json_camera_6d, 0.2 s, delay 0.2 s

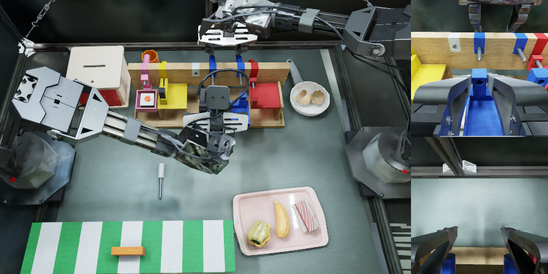R 56 -244 869, -2 14 99, 100 -1 2, 60. L 21 -98 772, -1 -70 72, 100 -1 0, 18. Camera 770, 1 -44 -90
{"right": {"position": [0.056, -0.244, 0.869], "rotation": [-0.012, -0.990, 0.139, 1.000, -0.009, 0.021], "gripper": 0.060}, "left": {"position": [0.021, -0.098, 0.772], "rotation": [-0.008, -0.716, -0.698, 1.000, -0.015, 0.004], "gripper": 0.018}}

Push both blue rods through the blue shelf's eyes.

{"right": {"position": [0.055, -0.245, 0.861], "rotation": [-0.017, -0.992, 0.127, 0.999, -0.013, 0.030], "gripper": 0.061}, "left": {"position": [0.019, -0.118, 0.791], "rotation": [0.007, -0.714, -0.700, 1.000, -0.010, 0.020], "gripper": 0.000}}
